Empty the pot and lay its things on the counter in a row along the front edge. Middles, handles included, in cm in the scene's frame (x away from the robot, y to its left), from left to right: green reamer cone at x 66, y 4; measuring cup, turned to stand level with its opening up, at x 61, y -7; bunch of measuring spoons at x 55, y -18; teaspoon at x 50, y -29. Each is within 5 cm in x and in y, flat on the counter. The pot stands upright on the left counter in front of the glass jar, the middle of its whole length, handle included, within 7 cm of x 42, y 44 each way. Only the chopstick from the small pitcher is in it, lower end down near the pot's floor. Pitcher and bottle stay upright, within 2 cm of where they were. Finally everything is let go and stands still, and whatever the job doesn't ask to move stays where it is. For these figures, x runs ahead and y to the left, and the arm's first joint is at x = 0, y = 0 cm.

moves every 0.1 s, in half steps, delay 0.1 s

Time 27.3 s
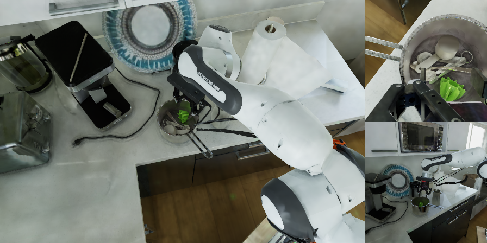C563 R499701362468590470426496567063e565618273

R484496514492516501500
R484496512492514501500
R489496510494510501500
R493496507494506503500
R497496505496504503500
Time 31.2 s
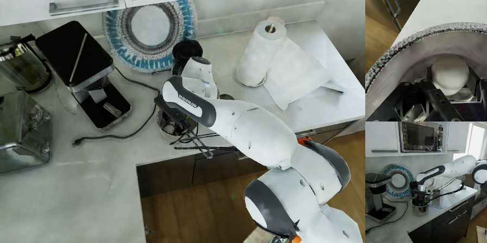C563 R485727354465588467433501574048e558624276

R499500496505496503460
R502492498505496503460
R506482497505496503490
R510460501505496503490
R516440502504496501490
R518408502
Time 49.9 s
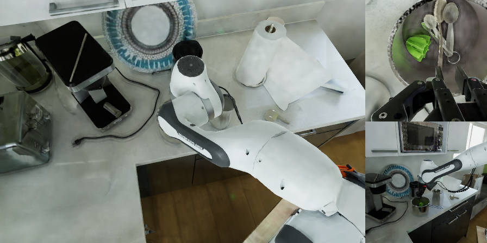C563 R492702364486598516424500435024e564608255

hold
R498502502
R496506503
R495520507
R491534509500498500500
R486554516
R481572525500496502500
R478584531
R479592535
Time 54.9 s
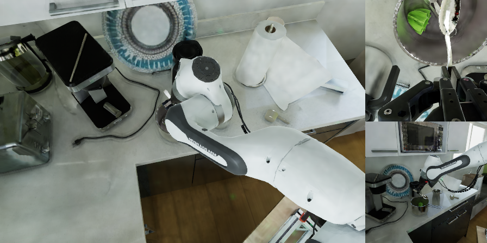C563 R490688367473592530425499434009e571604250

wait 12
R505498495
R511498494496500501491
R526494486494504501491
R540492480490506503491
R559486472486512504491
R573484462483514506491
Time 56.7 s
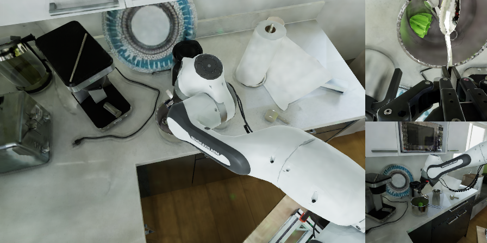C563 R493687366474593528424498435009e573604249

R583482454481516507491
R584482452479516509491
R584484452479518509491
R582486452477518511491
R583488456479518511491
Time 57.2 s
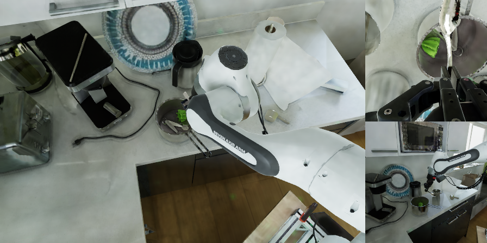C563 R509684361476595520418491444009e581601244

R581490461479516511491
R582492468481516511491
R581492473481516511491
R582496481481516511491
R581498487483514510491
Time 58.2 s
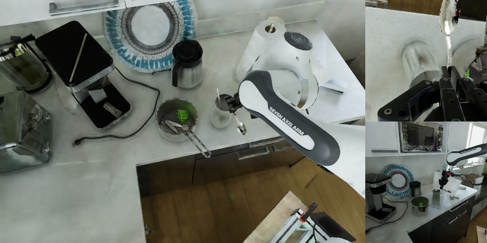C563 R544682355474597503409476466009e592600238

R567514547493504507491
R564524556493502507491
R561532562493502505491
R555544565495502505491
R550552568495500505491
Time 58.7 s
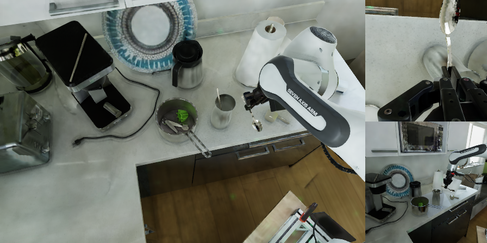C563 R559686360472596499408472473009e591600242

R541564565495500505491
R535572564
R525580561498500502491
R516586560
R506590558501498504491
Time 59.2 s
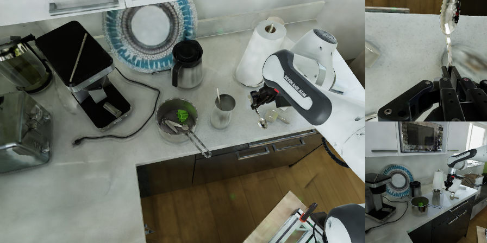C563 R567697366471596494407470476009e585603253

R500594557
R494598555
R489598554506498503491
R490572546506498503491
R488566542506498503491
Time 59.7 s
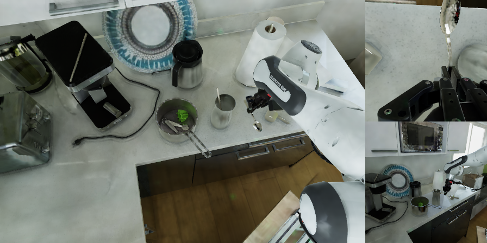C563 R567713371471595492407470477009e579608263

R489558540506498503491
R489556538507498505491
R493544535507498505491
R492542533507500505491
R492538533509500505491
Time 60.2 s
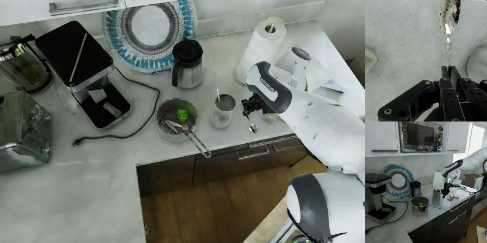C563 R566722373471595492407470477009e576611268

R492534533509498505491
R494532531508498503491
R496530529506498503491
R496530529507500505491
R496528529507500505491
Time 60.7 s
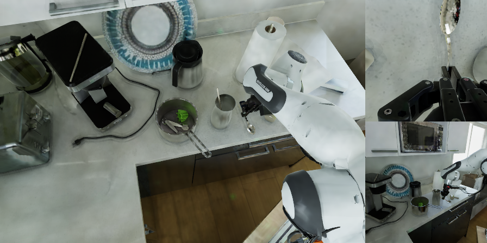C563 R565726374472596492407471477009e575613270

R496526529507498505491
R496526529507498505491
R496522529507498505515
R496518527507500505515
R498514527507500505515
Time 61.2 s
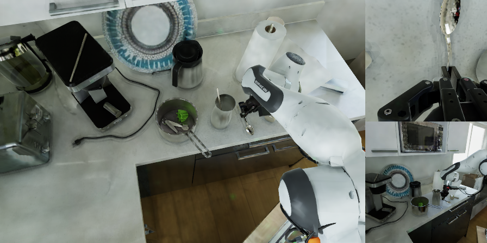C563 R565729375471595492407470477013e574614271

R497512525509500505506
R497512525507498505500
R497512525507498505500
R498512518505498503500
R500510514
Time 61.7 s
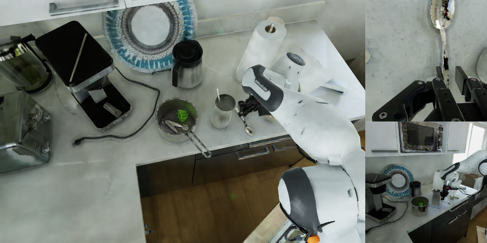C563 R564729376470595494408469476023e574614272

R499506508
R499502504
hold
hold
hold
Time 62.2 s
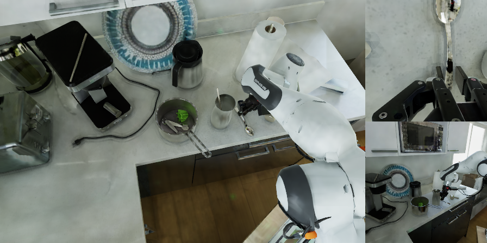C563 R564731378469595495408469475023e574615273

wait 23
R502486498
R504474497
R511438494502502498500
R517408494
R523376489501504496500
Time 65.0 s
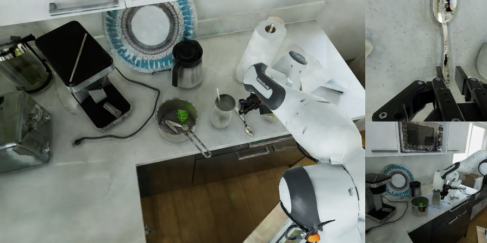C563 R565726378469595495408469475023e575614271

R522354487501506496500
R508346483503512494508
R495346478505514491508
R474370471509518489506
R457392468511520488500
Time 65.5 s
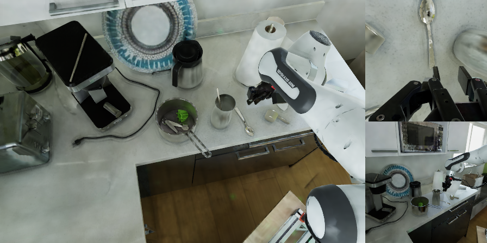C563 R568700375470595500407471478031e582606259

R444424461510524486500
R436446458512524486500
R426464460516526486507
R420474461518526487507
R416482459518528487505
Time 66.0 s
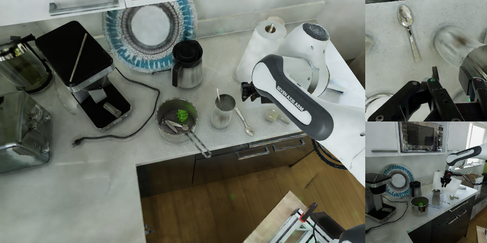C563 R558686368478597509403479488036e588601245

R416486459518528487500
R416492463518528487507
R415496467521526489507
R414500474521526489505
R412504478519526489500
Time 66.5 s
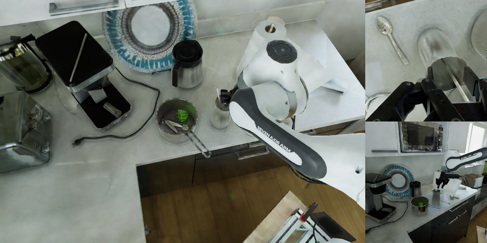C563 R542683360488597520401488501046e591599236

R409510484519526489508
R408512490519526489508
R407518499519526491505
R406526505517524492500
R403534515517522492507
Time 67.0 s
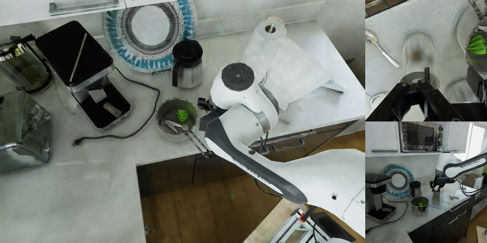C563 R526685354499595531401494515054e588599234

R402538522517522490507
R399540532515522492506
R398542538515520492500
R399544542513520492508
R405544543511518492508
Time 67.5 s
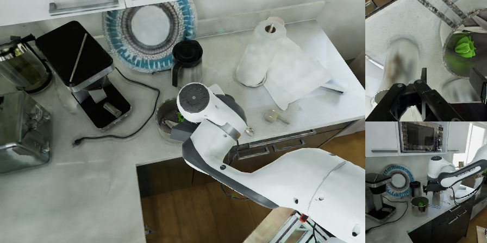C563 R512691354508592538404497526062e580601240

R425536539509514493505
R434532537507512493500
R444526534507512495500
R448522529507510495500
R451520527507510495500
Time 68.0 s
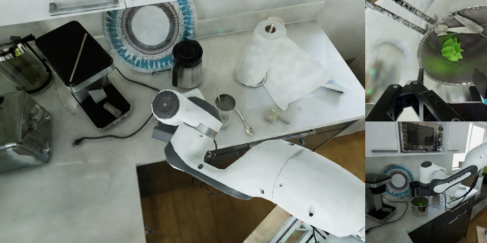C563 R501697358513590541405499532068e571604247

R455518522505508495500
R462516519503506495500
R466514519503506495500
R468514519503506495500
R466514519505506495500
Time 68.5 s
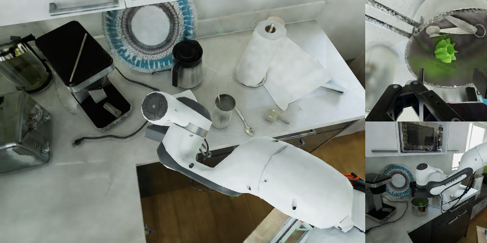C563 R497699359515589542406499535068e567606250

R464516517505506495500
R468516515504506497500
R472512514504504497500
R478510513
R480508513
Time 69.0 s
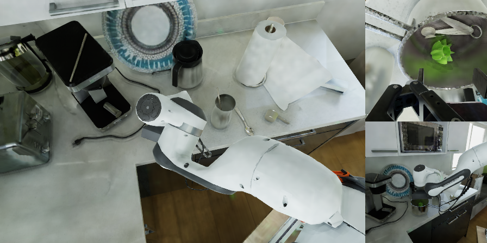C563 R495700360517589543407500536068e565607252

R481506511
R481506511
R483508508
R487506508
R493504505
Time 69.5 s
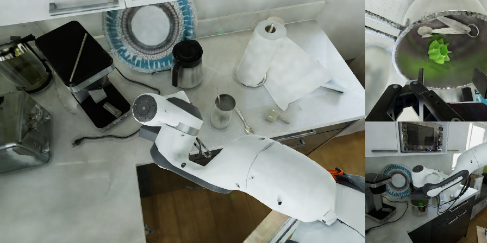C563 R493701361518588544407500537068e563608253

hold
hold
R504496497
R504498497
R504498497
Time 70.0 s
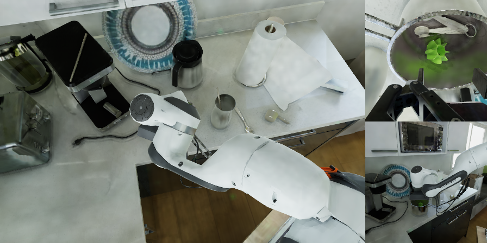C563 R492701362518588544407500538068e562609254

R504498497
R504498497
R504498497
R504498497
R504498497
R504498497
R504500497
R504500497
R504502497
R504502497
R504502497
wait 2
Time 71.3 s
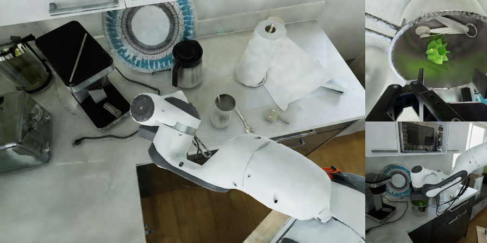C563 R492701362518588544407500538068e562608254

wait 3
R500502502
R501506504
R503518510498500502500
R504528516496502503500
R506546525494502503500
R507564533495502505500
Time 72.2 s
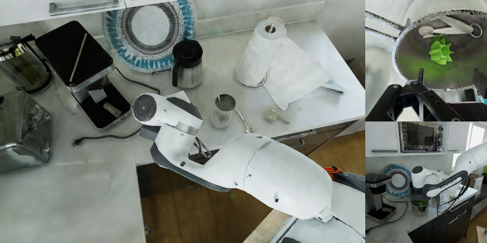C563 R494703362519588543408501539068e563609254

R503578540493502505500
R504586542493502505500
R500588542493502505500
R498586541495500505500
R495578539
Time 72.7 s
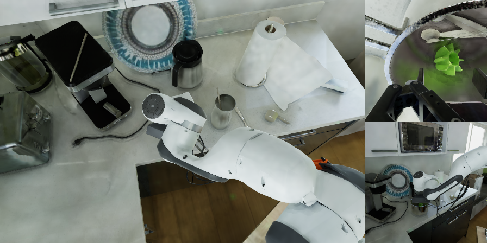C563 R498715367519589541408501540068e560612259

R493570537
R494562533
R494554531
R494544529
R492536527
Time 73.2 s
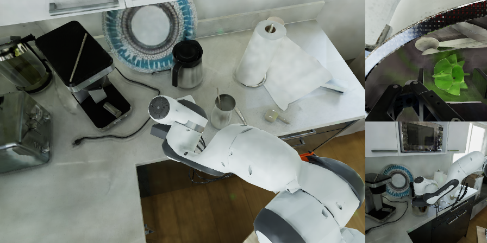C563 R499726371518590540408501540068e557615264

R491530525
R491526523
R491522523
R491520523
R491516523500500502460
